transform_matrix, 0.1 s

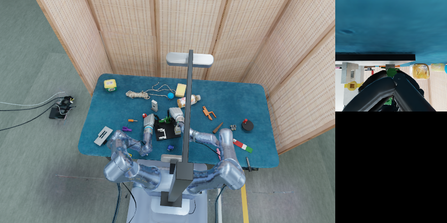R 451 51 62, -18 68 -71, 96 27 1, 21, tips -29 100 108, -51 117 133, -52 87 95, -55 85 65, -70 83 53. L 435 116 26, 30 -83 -46, 94 33 1, 16, tips 19 102 110, 43 112 135, 38 76 82, 48 74 63, 62 70 51. Camera -155 32 1297, 47 2 -88, 8 -100 2
right matrix: -0.200 0.962 -0.185 0.451 0.685 0.272 0.676 0.051 0.701 0.008 -0.713 0.062; gripper: 0.021; thumb: -0.029 0.100 0.108; index: -0.051 0.117 0.133; middle: -0.052 0.087 0.095; ring: -0.055 0.085 0.065; little: -0.070 0.083 0.053
left matrix: -0.144 0.943 0.300 0.435 0.439 0.332 -0.835 0.116 -0.887 0.011 -0.462 0.026; gripper: 0.016; thumb: 0.019 0.102 0.110; index: 0.043 0.112 0.135; middle: 0.038 0.076 0.082; ring: 0.048 0.074 0.063; little: 0.062 0.070 0.051

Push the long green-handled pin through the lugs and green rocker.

right matrix: -0.202 0.962 -0.185 0.453 0.683 0.273 0.677 0.047 0.702 0.010 -0.712 0.067; gripper: 0.027; index: -0.051 0.116 0.132
left matrix: -0.143 0.943 0.300 0.435 0.439 0.332 -0.835 0.116 -0.887 0.012 -0.462 0.026; gripper: 0.000; thumb: 0.019 0.102 0.111; index: 0.043 0.111 0.135
